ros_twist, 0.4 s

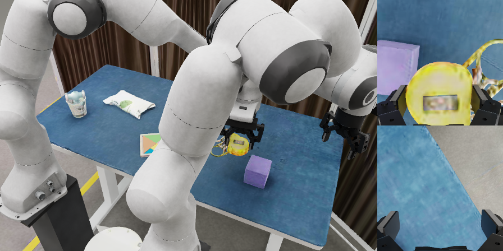R 460 -563 170, 0 -1 -100, -48 -88 1, 85. L 364 -281 133, -1 0 -100, -22 97 0, 64. Camera -407 -507 856, 68 36 -64, 48 -88 1

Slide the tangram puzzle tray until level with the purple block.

right_twist: {linear: {x: -0.033, y: -0.095, z: 0.014}, angular: {x: 0.01, y: 0.00, z: -0.04}}
right_gripper: {position: 0.085}
left_twist: {linear: {x: 0.002, y: -0.103, z: 0.002}, angular: {x: 0.00, y: 0.00, z: 0.00}}
left_gripper: {position: 0.024}
